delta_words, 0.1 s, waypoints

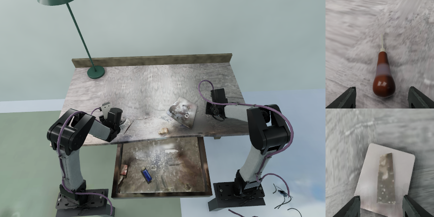R 284 837 579, 7 80 59, 99 0 -12, 39. L -312 856 554, -41 46 79, 89 1 46, 47. Camera 884, 0 82 57, 100 0 0

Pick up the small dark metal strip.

R right 2 down 10 tipaway 1 close 1 L left 4 down 1 away 14 tipaway 0 close 1
